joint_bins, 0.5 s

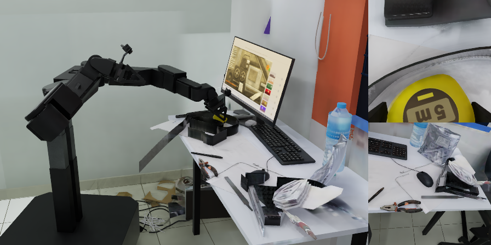R joints -103 74 62 -141 -67 -45 81, 348 -289 362, 94 2 -35, 14 -94 31, 99. L joints 83 -23 -90 67 80 78 -63, 627 253 52, 37 35 -86, 55 -83 -10, 71. Camera 660 -1700 725, -10 93 -34, 99 11 0

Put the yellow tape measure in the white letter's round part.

128 128 128 128 128 128 128 253 128 128 129 128 127 128 127 76
